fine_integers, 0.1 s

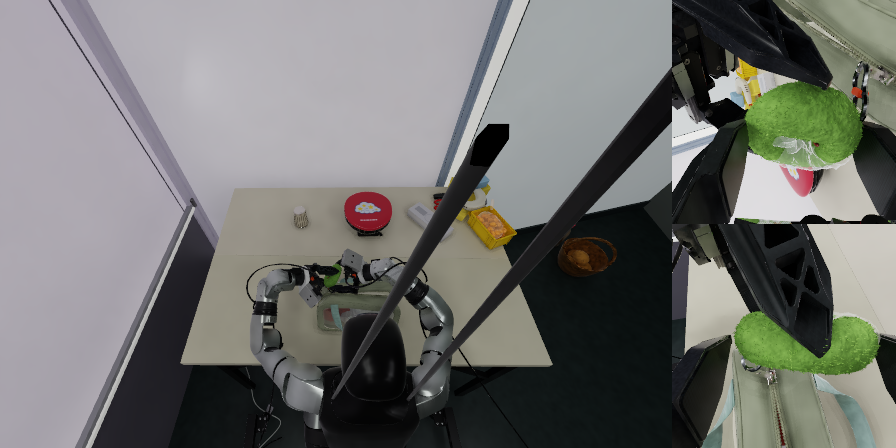R 322 81 238, 14 87 -47, 99 -17 -2, 81. L 320 93 235, 30 -82 -49, -12 48 -87, 58. Camera -115 50 1042, 62 4 -78, 4 -100 -2
32205,8090,23754,-17204,-14299,-10061,8073,31983,9302,23502,-3800,25251,-14635,5761

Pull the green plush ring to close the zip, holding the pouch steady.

32286,8921,23464,-17197,-14315,-10179,7769,31976,9307,23479,-3808,25238,-14646,5119
